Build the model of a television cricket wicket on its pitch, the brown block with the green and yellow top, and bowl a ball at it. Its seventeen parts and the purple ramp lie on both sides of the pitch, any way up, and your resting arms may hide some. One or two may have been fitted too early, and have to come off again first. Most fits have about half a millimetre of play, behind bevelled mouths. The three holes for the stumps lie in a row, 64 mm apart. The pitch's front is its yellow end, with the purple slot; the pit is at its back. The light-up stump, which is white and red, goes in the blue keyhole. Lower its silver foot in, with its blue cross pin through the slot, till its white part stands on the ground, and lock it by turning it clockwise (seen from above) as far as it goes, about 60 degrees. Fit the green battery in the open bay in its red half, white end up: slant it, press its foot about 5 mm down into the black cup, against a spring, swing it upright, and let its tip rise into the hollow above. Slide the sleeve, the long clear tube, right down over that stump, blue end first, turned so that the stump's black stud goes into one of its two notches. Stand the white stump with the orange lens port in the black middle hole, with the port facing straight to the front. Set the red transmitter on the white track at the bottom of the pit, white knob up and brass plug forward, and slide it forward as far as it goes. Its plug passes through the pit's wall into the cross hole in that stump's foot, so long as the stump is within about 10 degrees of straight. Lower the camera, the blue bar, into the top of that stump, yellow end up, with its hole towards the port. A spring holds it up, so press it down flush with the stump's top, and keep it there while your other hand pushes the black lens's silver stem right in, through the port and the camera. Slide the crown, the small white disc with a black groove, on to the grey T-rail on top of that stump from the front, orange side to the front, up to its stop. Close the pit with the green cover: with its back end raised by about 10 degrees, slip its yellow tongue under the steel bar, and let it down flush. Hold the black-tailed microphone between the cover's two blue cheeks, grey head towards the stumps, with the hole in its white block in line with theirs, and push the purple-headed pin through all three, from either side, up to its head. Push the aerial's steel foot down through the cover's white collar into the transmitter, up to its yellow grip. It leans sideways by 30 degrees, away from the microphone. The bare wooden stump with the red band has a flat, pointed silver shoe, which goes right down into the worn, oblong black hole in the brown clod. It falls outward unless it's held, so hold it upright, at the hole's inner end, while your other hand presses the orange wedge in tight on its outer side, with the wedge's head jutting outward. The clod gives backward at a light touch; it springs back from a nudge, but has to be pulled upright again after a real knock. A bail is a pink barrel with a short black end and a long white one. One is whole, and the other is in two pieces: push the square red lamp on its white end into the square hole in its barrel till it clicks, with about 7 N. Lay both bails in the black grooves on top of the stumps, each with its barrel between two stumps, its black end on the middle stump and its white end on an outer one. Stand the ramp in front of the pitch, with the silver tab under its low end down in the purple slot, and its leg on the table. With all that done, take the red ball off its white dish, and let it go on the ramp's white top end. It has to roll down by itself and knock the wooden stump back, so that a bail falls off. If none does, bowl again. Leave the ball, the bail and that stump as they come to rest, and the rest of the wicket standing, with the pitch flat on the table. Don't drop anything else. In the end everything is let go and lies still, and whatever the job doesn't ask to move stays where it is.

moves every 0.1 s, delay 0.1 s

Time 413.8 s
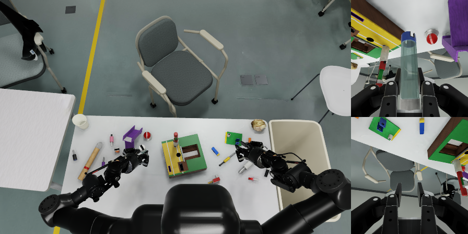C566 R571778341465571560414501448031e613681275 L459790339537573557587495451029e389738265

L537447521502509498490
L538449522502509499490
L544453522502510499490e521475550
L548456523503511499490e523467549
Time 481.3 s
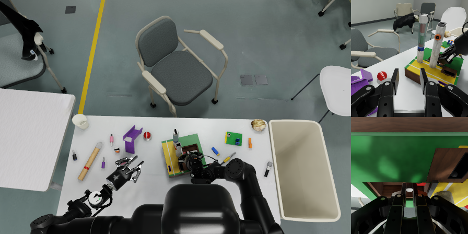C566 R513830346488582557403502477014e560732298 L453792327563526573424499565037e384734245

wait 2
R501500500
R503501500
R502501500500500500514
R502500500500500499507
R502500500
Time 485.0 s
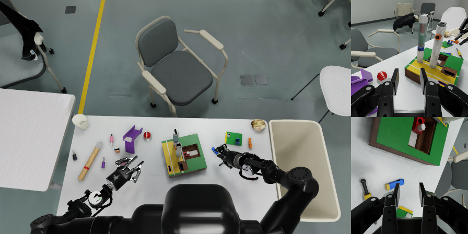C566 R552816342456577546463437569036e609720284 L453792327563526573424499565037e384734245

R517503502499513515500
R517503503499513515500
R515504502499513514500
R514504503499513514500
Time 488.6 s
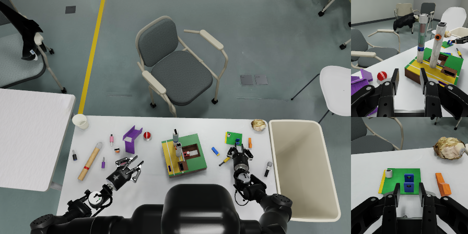C566 R585830358512550586599500486036e596753265 L453792327563526573424499565037e384734245

hold
hold
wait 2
R501505508
R501509514501501500500
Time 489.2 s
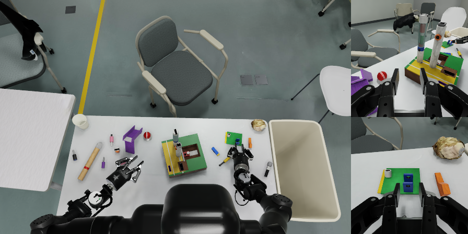C566 R586831358513550586599500485036e595753266 L453792327563526573424499565037e384734245

R498507513
R497505510
R499504510
R500504509
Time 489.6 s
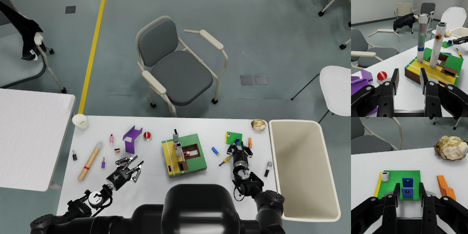C566 R586833363513550586599500484036e589755269 L453792327563526573424499565037e384734245

R499503508
R498502505
R498502505
R499503505
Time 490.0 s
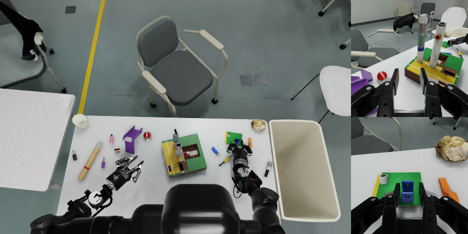C566 R586835366513550586599500484036e583755272 L453792327563526573424499565037e384734245

R499503507
R499501505
R498500502500500500465
R498500501500500500465
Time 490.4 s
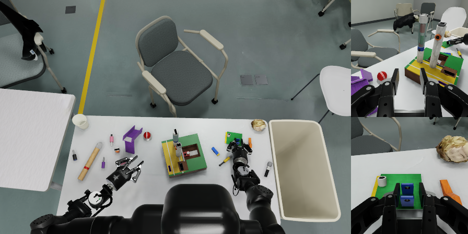C566 R587836367514550586599500484029e579756274 L453792327563526573424499565037e384734245

R499500500500500500478
R499500500500500500481
R499500500500499500481
R500500500500500500481
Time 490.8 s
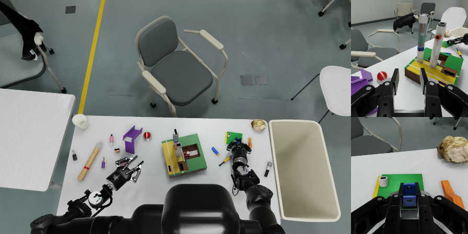C566 R586836367514550586599500484021e579756274 L453792327563526573424499565037e384734245

hold
hold
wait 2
R499487499
R499474499
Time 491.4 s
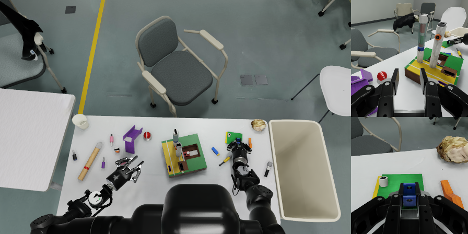C566 R586835367514550586599500484021e581755274 L453792327563526573424499565037e384734245

R497469497502491499490
R494472494503484499490
R486479489501485498490
R478482487501488497490
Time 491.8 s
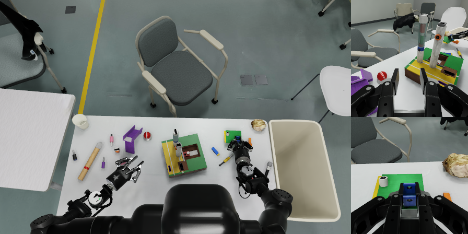C566 R582823366501548588600499500021e598750269 L453792327563526573424499565037e384734245

R471484487501488498490
R470488489501491498490
R469491492501494497490
R464493493500494498490
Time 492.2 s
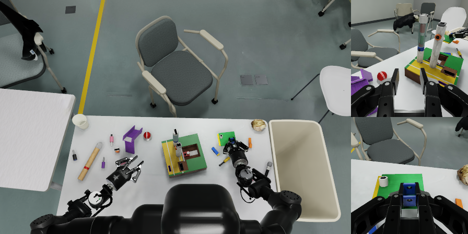C566 R569818361491547588599495512021e602747268 L453792327563526573424499565037e384734245

R473494496500495499490
R473495496500497499490e493507497
R468496495500497498490e489511497
R460496493500497499490
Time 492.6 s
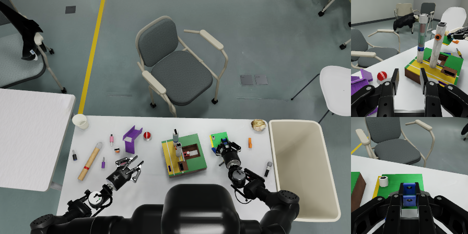C566 R557815360488547587598493518021e600749268 L453792327563526573424499565037e384734245

R473497495
R472497493500498500490
R469497491500498499490
R461497488500497499490e481516492
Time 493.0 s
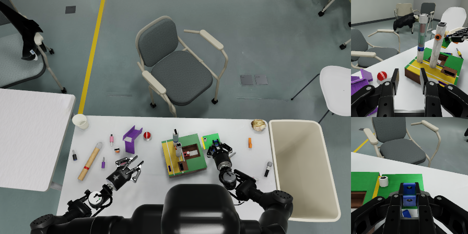C566 R548814357488547587598491519021e596752268 L453792327563526573424499565037e384734245

R472497492e484515488
R474502488499499500490
R474502486
R471501485499498499490
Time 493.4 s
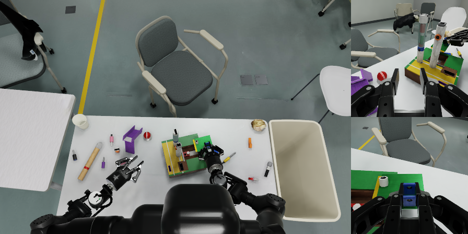C566 R535814353486548587597489521021e589757265 L453792327563526573424499565037e384734245

R477500488e483513485
R485500493e486512484
R488505492499500500490
R491506493
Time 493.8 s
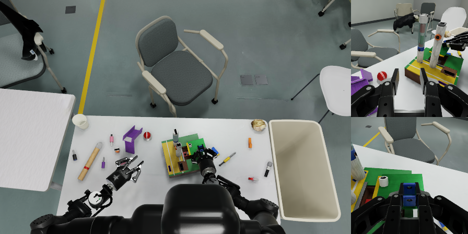C566 R529814350486548586597488522021e584760261 L453792327563526573424499565037e384734245

R491506494499499498490
R493505495e488507487
R493504496e487508485
R494507493499501500490
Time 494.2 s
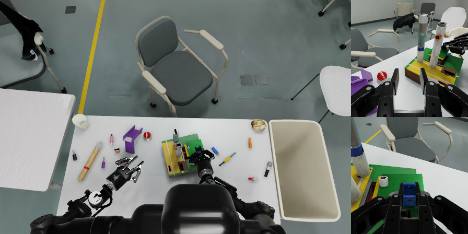C566 R526816348487549586596486523021e580762259 L453792327563526573424499565037e384734245

R493505495
R494503496500499499490
R496502497
R499501499e495503493
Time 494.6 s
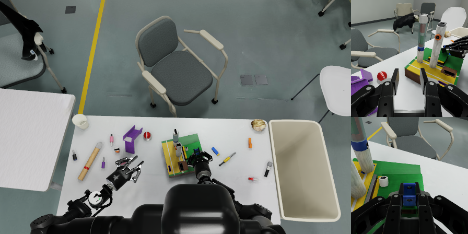C566 R524817346487550586596484524021e577764257 L453792327563526573424499565037e384734245

Re495503493
R499502498
hold
hold
